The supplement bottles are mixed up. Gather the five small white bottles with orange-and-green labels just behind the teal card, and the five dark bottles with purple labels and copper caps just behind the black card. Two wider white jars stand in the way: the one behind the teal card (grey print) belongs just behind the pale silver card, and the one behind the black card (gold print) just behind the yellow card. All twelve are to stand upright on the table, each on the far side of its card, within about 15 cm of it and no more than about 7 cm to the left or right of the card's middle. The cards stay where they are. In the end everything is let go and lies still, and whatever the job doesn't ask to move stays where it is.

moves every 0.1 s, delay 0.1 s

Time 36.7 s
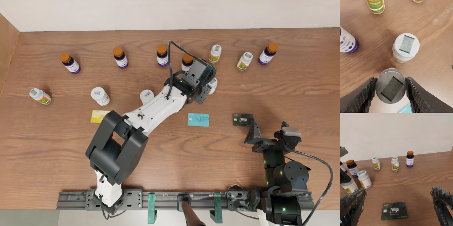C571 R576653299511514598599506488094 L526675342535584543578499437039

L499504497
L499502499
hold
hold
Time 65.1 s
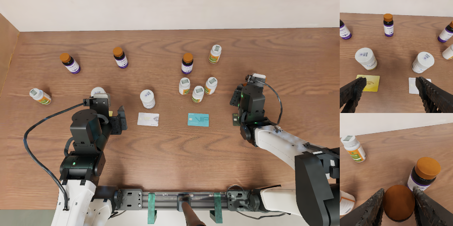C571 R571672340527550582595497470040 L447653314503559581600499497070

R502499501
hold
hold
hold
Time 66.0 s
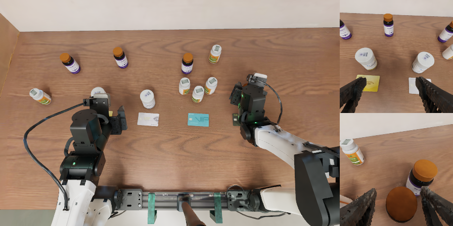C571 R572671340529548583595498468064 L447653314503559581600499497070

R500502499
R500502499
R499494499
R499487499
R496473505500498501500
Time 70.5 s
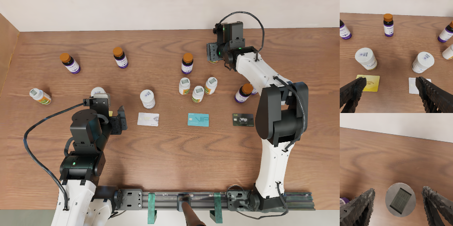C571 R547677388490573567599499516068 L447653314503559581600499497070

hold
hold
hold
R500500500500501499460
R500500499500501499460
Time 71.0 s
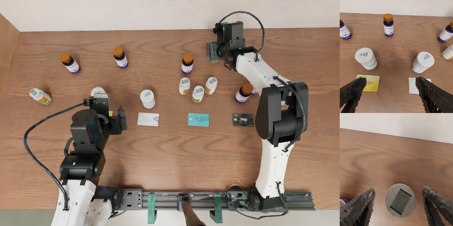C571 R547676389490573568599499516047 L447653314503559581600499497070

R500500500500501499460
R500500499500500500463
R499500499500500500463
R499500499500500500463
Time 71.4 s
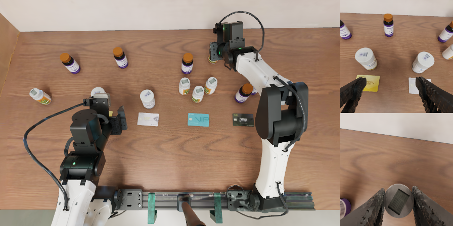C571 R547676389490573568599498516038 L447653314503559581600499497070

R499494502
R500487504
R499471500500499500490
R498458496502498500490
R495445481503494500490
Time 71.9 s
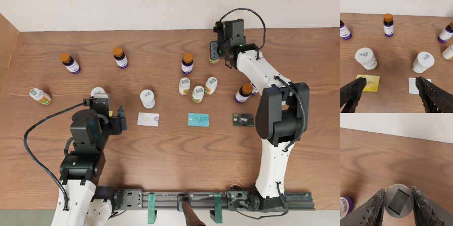C571 R547675387491576564599498516038 L447653314503559581600499497070

R492428468505491501490
R488420449508486502490
R485428435507482502490
R483452423504479501490
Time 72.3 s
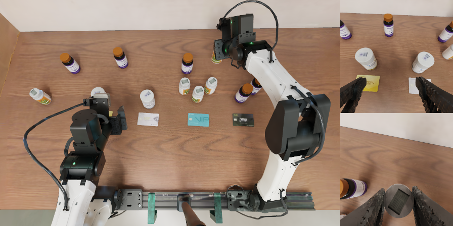C571 R546656374485574566597498525038 L447653314503559581600499497070

R481470419501477501490
R480484421500478501490
R479489426501478501490
R481501435502480502490
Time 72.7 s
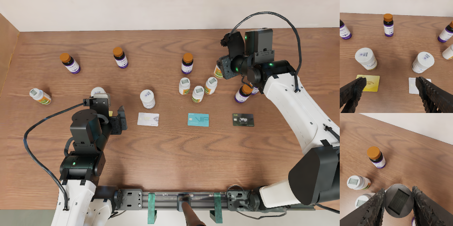C571 R544649349473574562590498543038 L447653314503559581600499497070

R482511442501482502490
R485527454501485502490
R486537462501487501490
R488545473500491501490
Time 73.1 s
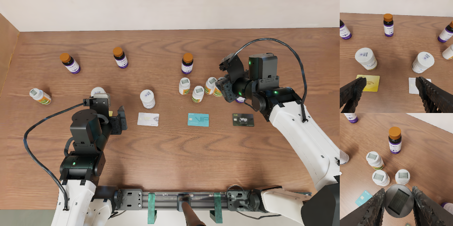C571 R542658334464573559584498554038 L447653314503559581600499497070

R490548481499493501490
R492541488499495501490
R494540490497496501490
R493532492496497501490
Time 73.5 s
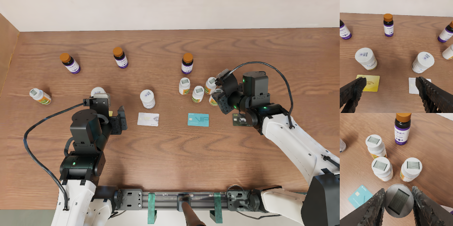C571 R541670332462571559582496557038 L447653314503559581600499497070

R493523495497497501490
R493514495498497501490
R494510494498497501490
R494508492497497501490
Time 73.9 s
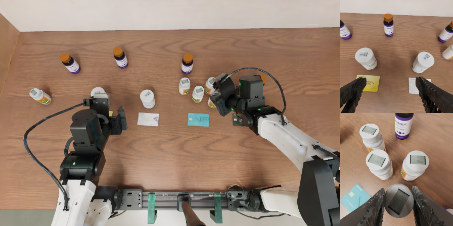C571 R541675332462572559582496557038 L447653314503559581600499497070

R494507493498497501490
R494506493498497501490
R494507493498497501490
R495506494498498501490
R497504495
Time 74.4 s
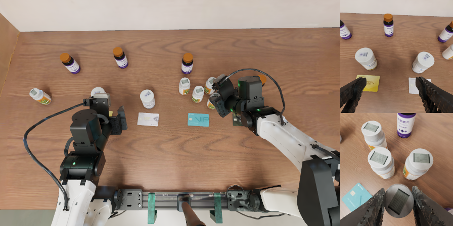C571 R540676331461572557581498559038 L447653314503559581600499497070

R498501498
hold
hold
hold
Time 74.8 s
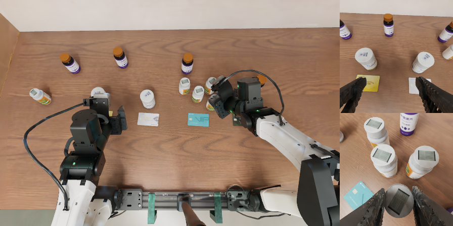C571 R539676330460573556580498559038 L447653314503559581600499497070

hold
R500499500500500500526
R500499500500500500526
R500499500500500500521
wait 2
